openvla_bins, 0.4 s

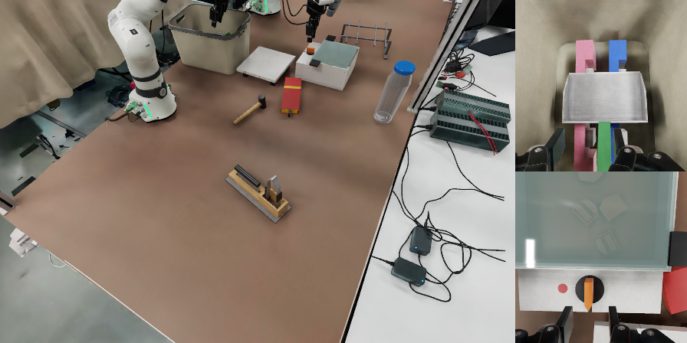R 248 -621 1289, 2 58 82, -42 75 -52, 38. L -195 -712 1327, -30 47 83, 41 -73 56, 50. Camera 851, -3 -59 -81

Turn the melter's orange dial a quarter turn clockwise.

128 128 128 128 128 128 109 127 105 96 128 128 127 143
